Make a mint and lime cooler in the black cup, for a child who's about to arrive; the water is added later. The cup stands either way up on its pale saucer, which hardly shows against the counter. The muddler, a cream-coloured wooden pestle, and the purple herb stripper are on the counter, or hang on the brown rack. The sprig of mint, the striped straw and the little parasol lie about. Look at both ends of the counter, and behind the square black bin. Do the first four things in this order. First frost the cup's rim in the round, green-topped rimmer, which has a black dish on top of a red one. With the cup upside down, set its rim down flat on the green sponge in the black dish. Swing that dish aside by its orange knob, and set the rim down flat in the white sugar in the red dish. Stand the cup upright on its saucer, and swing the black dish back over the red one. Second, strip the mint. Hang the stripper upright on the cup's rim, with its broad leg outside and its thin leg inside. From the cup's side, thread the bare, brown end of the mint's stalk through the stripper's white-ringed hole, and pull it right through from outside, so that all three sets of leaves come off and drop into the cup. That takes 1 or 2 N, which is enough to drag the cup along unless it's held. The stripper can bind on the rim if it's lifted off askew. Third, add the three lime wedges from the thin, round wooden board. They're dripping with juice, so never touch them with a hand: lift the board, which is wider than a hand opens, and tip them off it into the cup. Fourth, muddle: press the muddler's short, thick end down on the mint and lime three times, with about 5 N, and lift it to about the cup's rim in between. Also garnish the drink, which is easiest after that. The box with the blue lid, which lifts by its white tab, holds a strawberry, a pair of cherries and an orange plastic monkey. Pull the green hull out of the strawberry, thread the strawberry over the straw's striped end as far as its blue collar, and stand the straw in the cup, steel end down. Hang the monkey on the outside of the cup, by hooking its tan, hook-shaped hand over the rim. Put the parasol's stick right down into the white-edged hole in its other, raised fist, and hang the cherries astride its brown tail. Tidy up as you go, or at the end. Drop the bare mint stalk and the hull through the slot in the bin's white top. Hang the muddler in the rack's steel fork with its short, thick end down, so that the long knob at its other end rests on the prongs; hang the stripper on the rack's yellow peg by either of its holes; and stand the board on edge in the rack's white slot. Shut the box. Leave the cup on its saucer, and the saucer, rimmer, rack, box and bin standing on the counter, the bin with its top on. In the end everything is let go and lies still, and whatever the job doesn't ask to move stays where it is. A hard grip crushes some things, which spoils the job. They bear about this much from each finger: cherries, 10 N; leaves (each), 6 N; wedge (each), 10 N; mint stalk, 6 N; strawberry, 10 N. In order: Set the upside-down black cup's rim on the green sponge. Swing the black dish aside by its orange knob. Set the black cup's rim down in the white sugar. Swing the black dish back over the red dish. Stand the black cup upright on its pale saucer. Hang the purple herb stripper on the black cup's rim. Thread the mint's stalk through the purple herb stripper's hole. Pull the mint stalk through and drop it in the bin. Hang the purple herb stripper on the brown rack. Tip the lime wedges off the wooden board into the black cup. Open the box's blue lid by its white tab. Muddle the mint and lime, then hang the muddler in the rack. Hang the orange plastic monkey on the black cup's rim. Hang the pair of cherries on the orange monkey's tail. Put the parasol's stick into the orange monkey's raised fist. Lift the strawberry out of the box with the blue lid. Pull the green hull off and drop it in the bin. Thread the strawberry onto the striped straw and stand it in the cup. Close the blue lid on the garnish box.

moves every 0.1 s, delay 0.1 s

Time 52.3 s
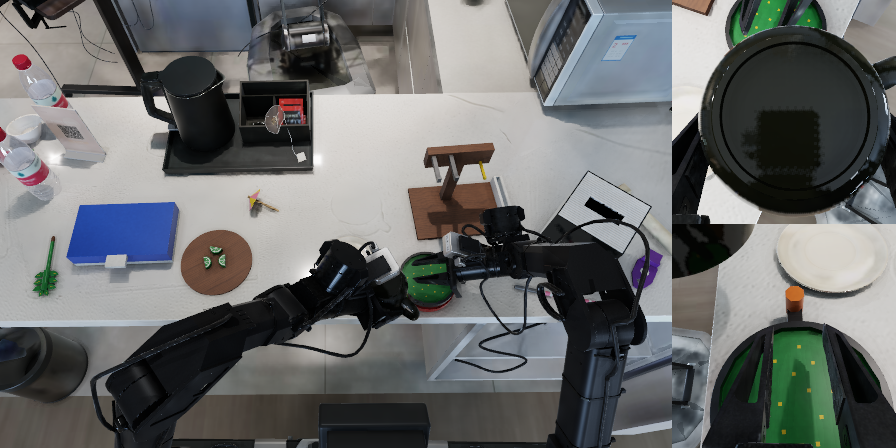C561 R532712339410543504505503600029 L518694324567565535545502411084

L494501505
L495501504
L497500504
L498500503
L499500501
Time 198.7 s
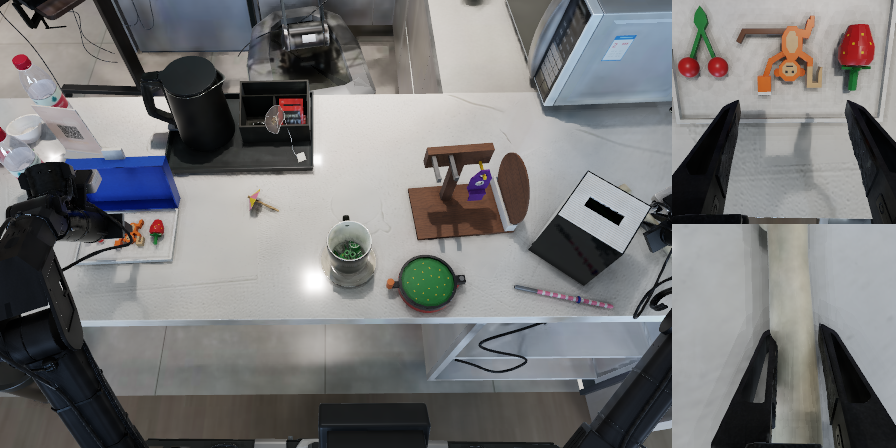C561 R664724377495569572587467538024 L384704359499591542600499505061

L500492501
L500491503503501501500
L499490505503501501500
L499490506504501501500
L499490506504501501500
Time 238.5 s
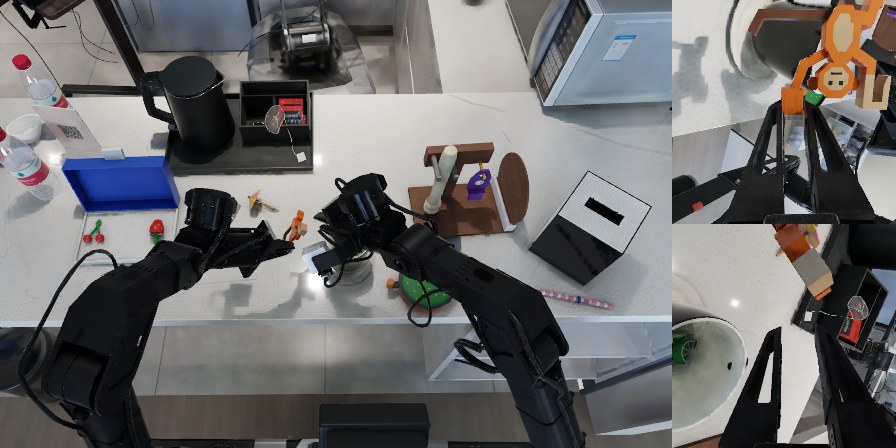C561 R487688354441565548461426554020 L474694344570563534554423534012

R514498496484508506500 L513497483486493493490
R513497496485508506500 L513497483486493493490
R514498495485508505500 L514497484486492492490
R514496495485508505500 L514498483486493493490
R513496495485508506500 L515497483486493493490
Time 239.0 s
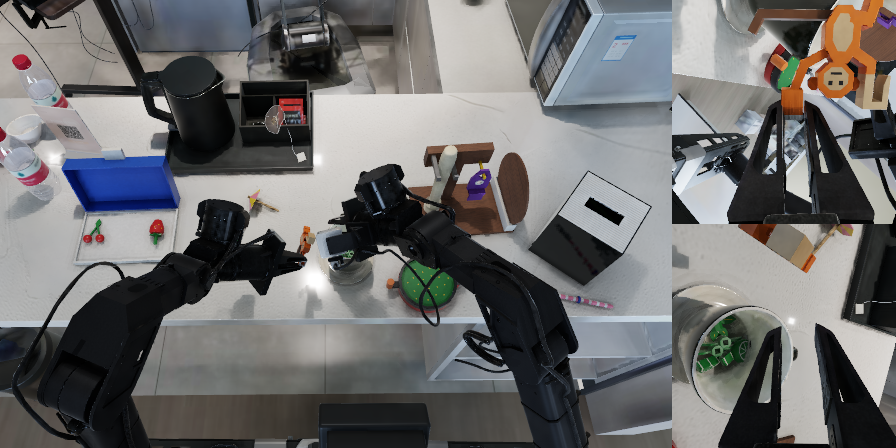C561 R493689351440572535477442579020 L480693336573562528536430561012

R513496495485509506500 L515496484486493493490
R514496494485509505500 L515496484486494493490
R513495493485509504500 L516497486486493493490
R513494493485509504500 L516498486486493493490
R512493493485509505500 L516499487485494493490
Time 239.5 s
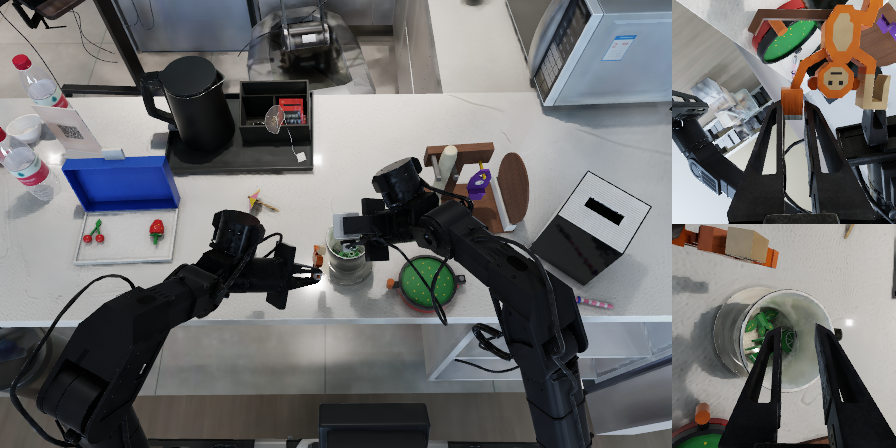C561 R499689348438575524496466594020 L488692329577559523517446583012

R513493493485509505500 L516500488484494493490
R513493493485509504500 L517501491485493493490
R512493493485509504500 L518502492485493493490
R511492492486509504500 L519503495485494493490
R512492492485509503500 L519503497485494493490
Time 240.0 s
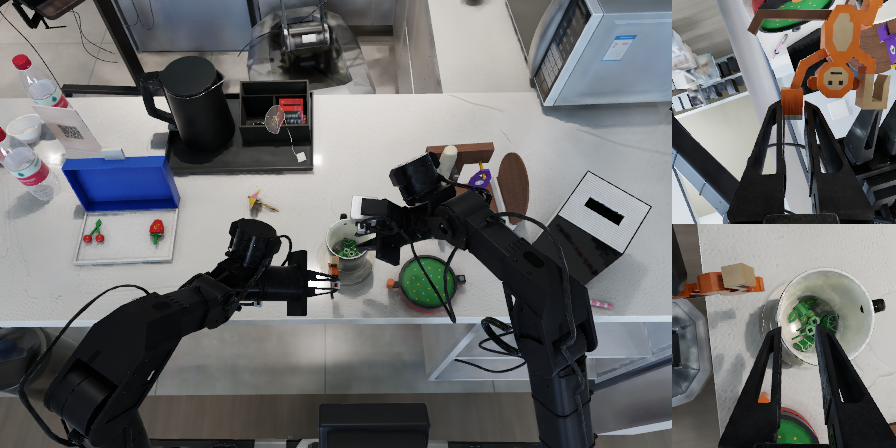C561 R504687344435575512513495599020 L496691325582554518498471596012

R512492491485509503500 L519504503486493493490
R511492493485510504500 L520505507486493492490
R511492492485510504500 L518508511488493493490
R512491491485509503500 L516509513490494494490
R511491490484509502500 L509507508494497497490
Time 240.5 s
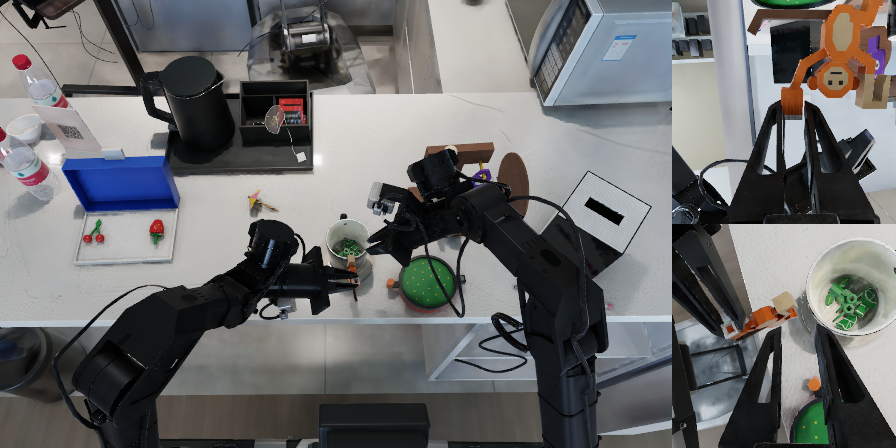C561 R509684339431573503529524593020 L504692328587547517482497598012

R510491491484510503500 L504505503
R510490492485510503500 L501502500
R511490492485509503500
R510489491484509503500
R510489492484509502500
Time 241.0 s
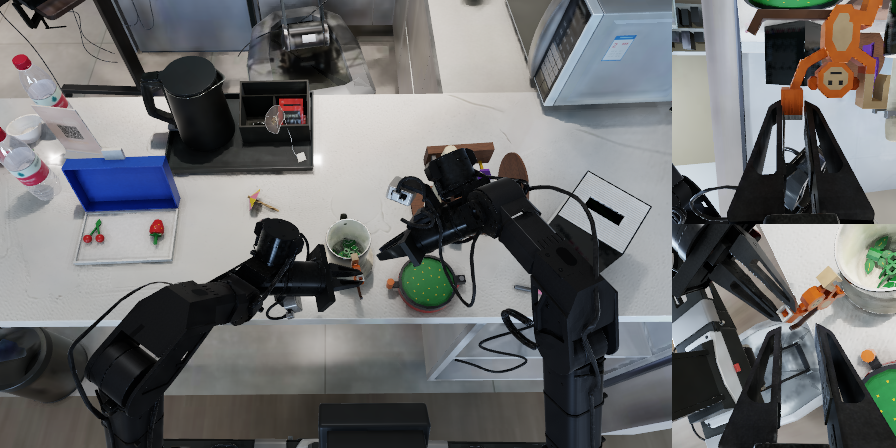C561 R513681335428569494540548578020 L506694329587546517480500598012

R510488492485509502500
R509488492485509502500
R506491495491506501500
R505492496493505501500
R505491495492505502500
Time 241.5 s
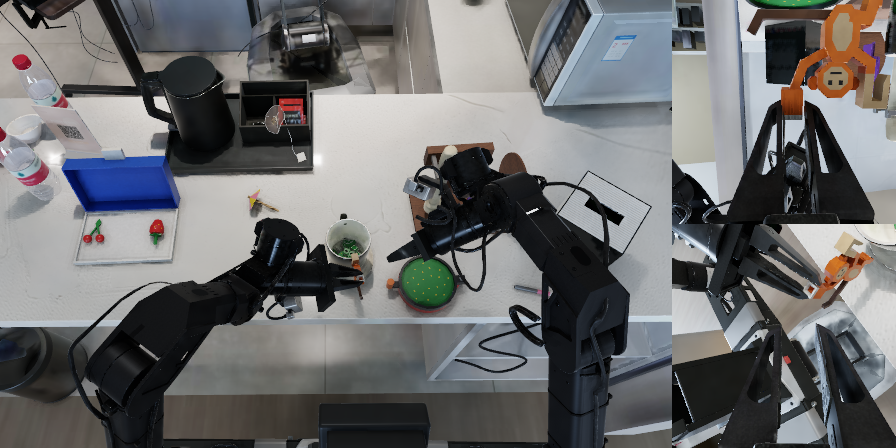C561 R517677331425564488549567556020 L506694329587546517481500598012

R506491495492505502500
R505494497494504501500
R504494496494504500500
R504494495492504501500
R504492495492504501500
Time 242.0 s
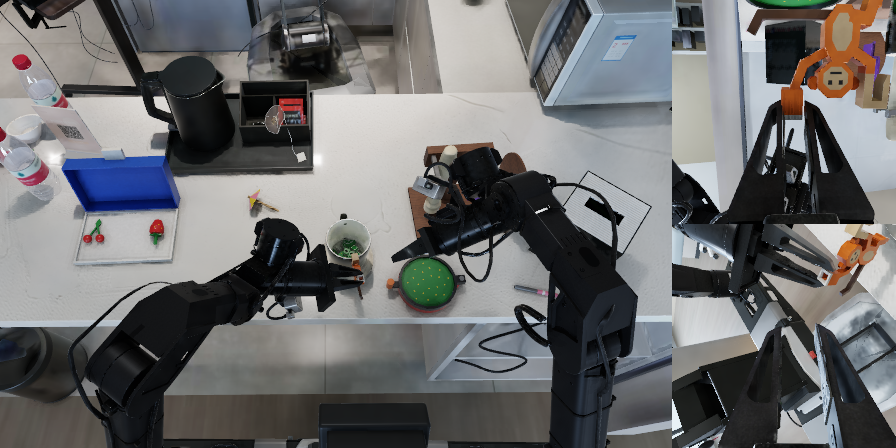C561 R518674330422561486551575542020 L506694329587546517481500598012

R504494497494504501500
R502496499
R502498499
R501498500
R501498500
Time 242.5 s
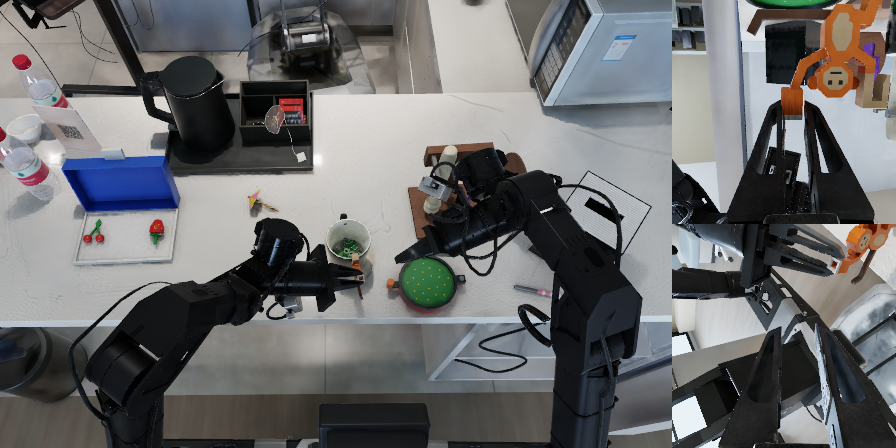C561 R519673328420558484551579533020 L506694329587546517481500598012

R501498500
R501498500
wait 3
L499501503501500500490
L497503507502500500490
L497505508
L496506508502500500490
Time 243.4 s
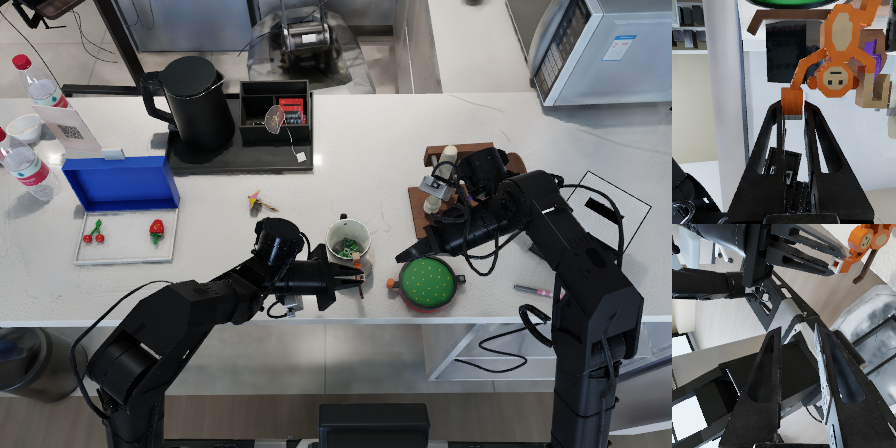C561 R520672328420558484551579534020 L506694329587545517481499598012

L497506505
L497507502
L497507501
L497507501
L498506501
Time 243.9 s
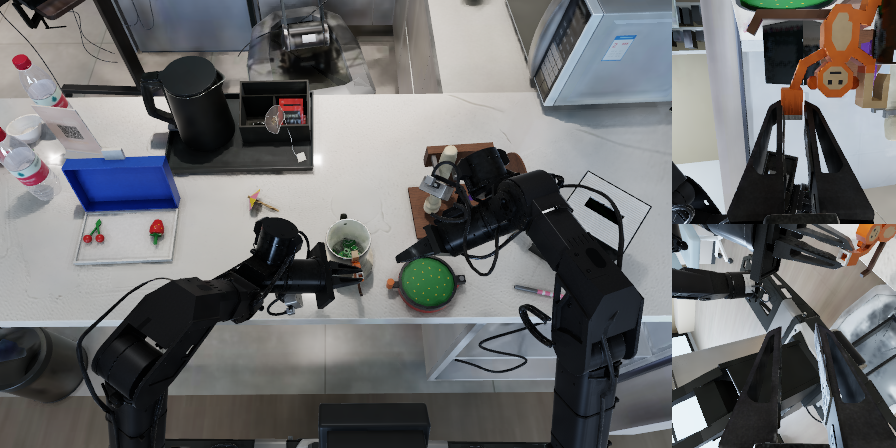C561 R520672328420558484551579534020 L506695331588545517482498598012

L498506501
L498508501
L498509501
L498511501
L497509500
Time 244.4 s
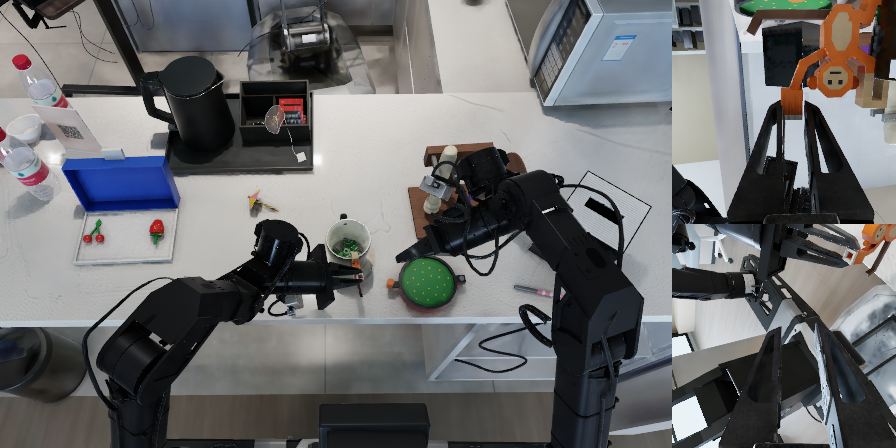C561 R520672328420558484551579534020 L506698331588544518482497598012

L497507500
L498505500
L498504500
L498504500
L498504500
L498504500
L498503500
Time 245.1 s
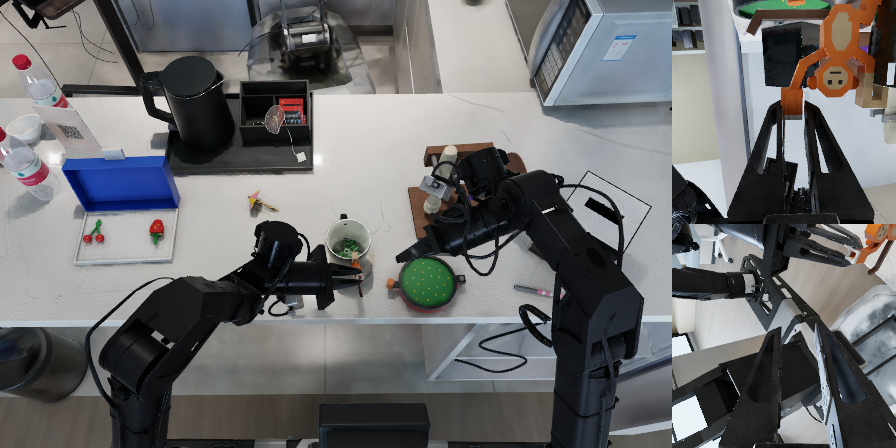C561 R520672328420558484551579534020 L506698331588544518482496598012

L498503500
L499503500
L499502500
L500502499
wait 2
L501496501
L501496501
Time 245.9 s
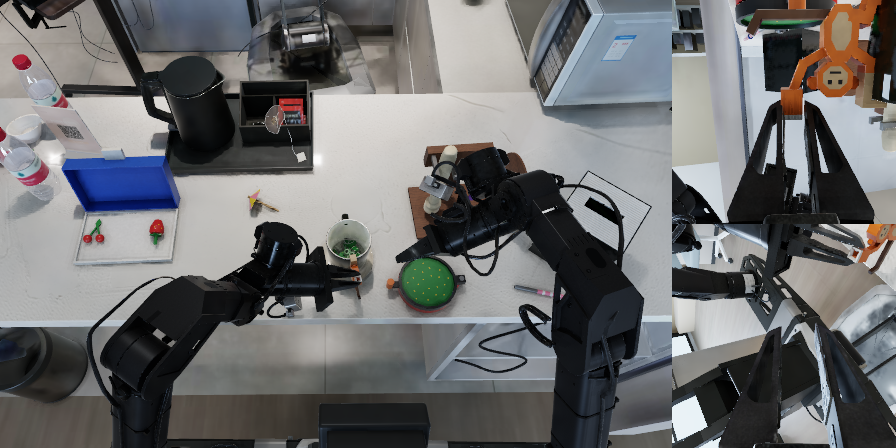C561 R520672328420558484551579534020 L505700331588545517482498598012

L501496501500500499514
L501497500500500499511
L500498500500500500507
hold
hold
hold
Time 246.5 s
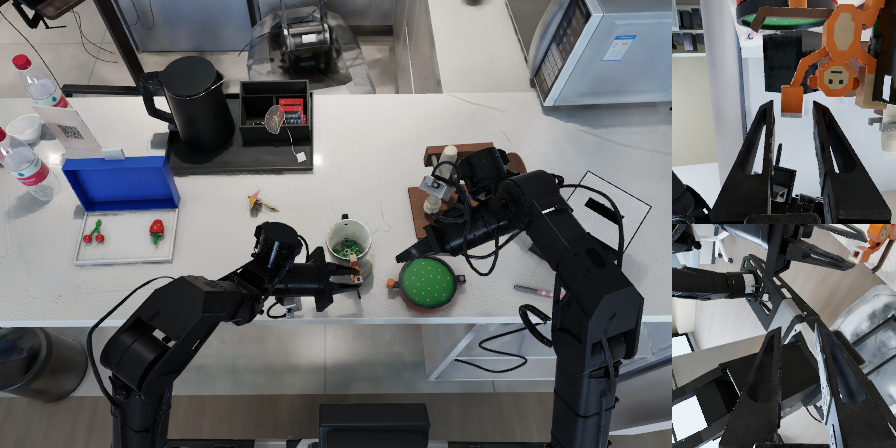C561 R520672328420558484551579534020 L505700331587545517481498598022

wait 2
L495496499
L490493498501500500500
L477487497
L468485495
L476488498
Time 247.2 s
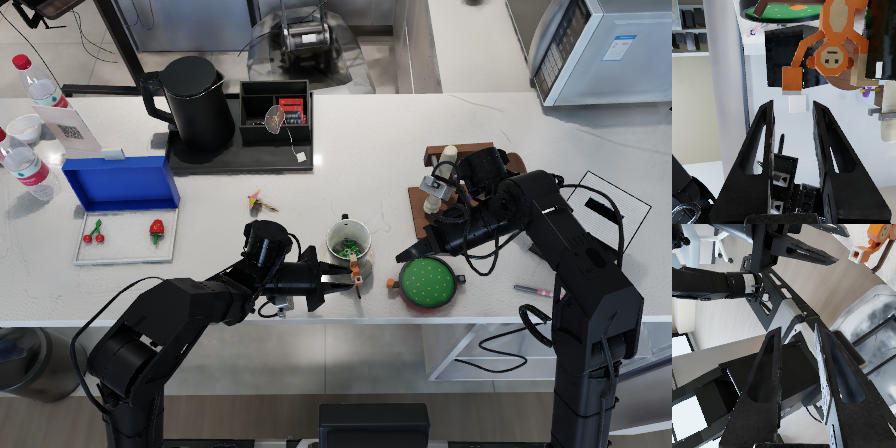C561 R520672328420558484551579534020 L500697330588545517482497598022

L477499505507500505500
L472511509512502510500
L476511509507499507500
L476512510508500507500
L472517511512503511500
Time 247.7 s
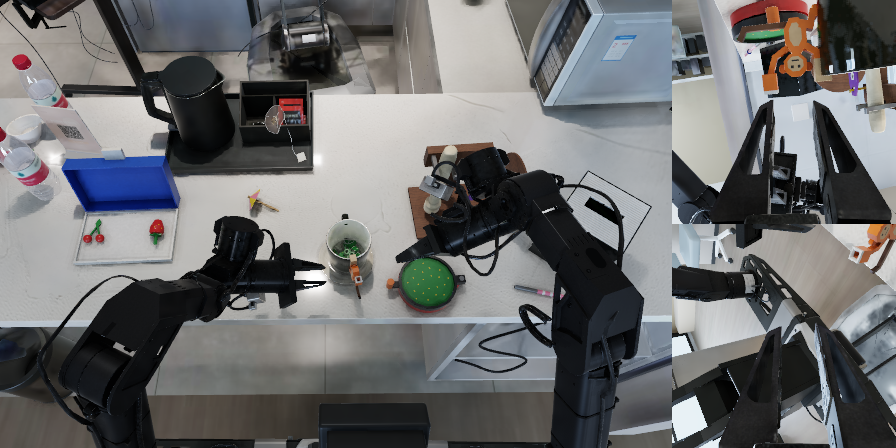C561 R520672328420558484551579534020 L488698332583551522485482597022

L478513509506500508500
L477512509506501508500
L471515511511503511500
L477511510506500507500
L477511508505501507500
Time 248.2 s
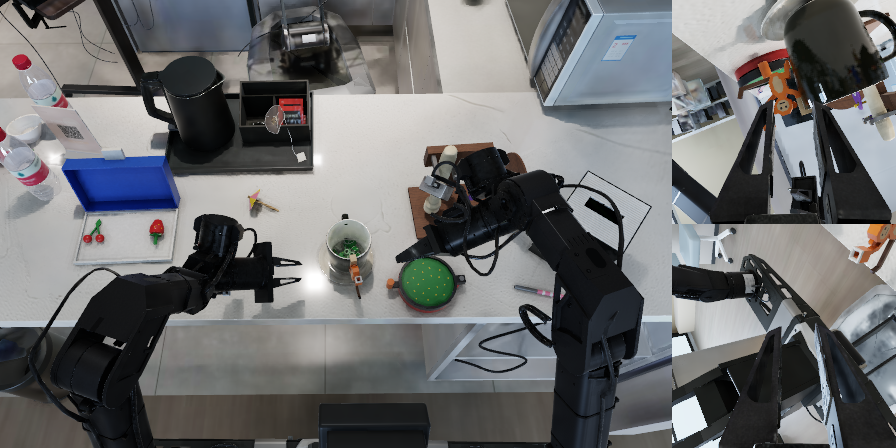C561 R520672328420558484551579534020 L476704337576559528495463593022

L471513510510504511500
L476510509506501508500
L476509508506502508500
L470511510510505512500
L475509509506501508500
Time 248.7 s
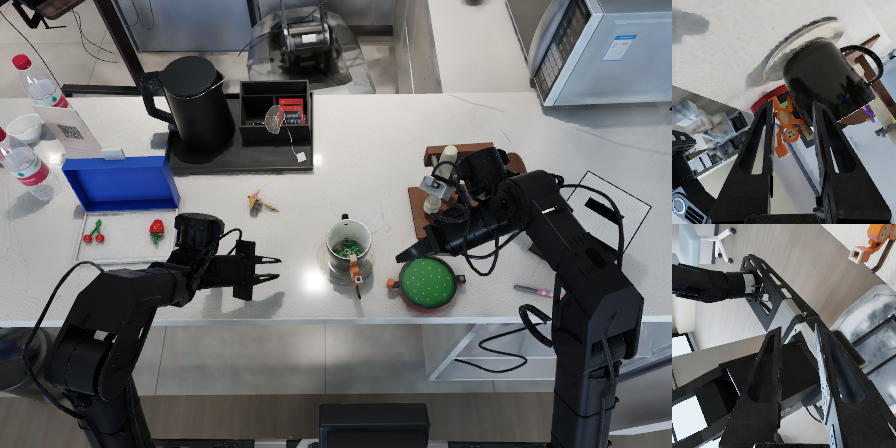C561 R520672328420558484551579534020 L465708341568566532509449586022

L474509508505502508500
L469510508508505511500
L475508508505502508500
L474507507505502508500
L468509508508505512500
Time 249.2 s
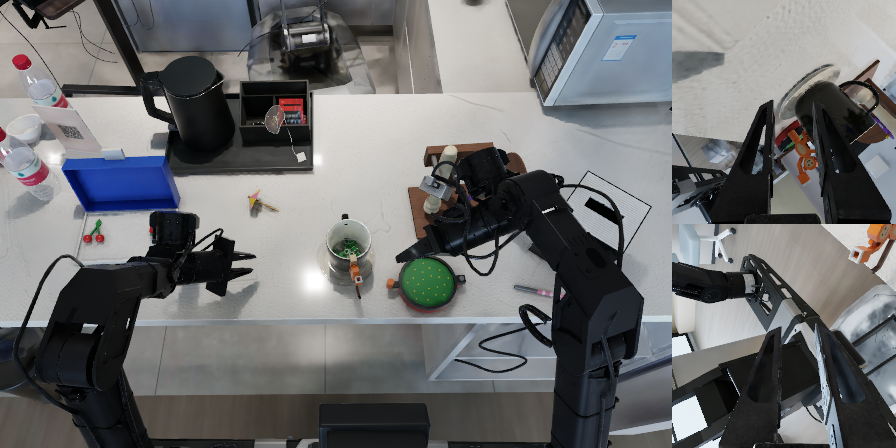C561 R520672328420558484551579534020 L453711344560571537520441578022

L474507507506502508500
L474507507505503508500
L468507507507506512500
L473506506505502508500
L473505506505503508500
